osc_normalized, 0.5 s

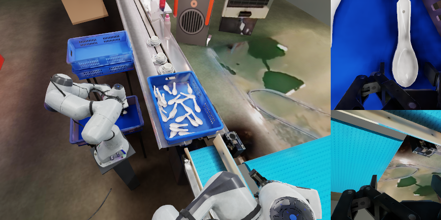R 354 -362 404, 52 0 -85, 0 100 0, 88. L 205 692 -212, -6 4 -100, 80 60 -2, 68. Camera -19 -244 1051, 35 47 -81, 80 -59 0

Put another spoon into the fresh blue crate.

[0.000, 0.000, 0.000, 0.000, 0.000, 0.000, -1.00, 0.007, 0.002, 0.017, 0.003, -0.007, 0.003, 0.98]
